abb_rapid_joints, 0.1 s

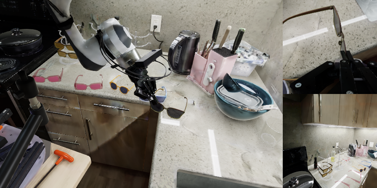R joints -18 34 -30 -120 -67 157 -55, 379 -505 140, -17 -65 -74, -97 23 2, 5. Camera -165 -603 613, 75 22 -63, 32 -95 5
MoveAbsJ [-17.6,33.8,-29.9,-120.1,-66.6,157.1,-55.1], vmax, fine, tool0;
g_MoveTo 4.6;

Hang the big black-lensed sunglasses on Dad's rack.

MoveAbsJ [-12.5,27.4,-31.1,-127.1,-69.4,154.8,-50.3], vmax, fine, tool0;
g_MoveTo 0.0;
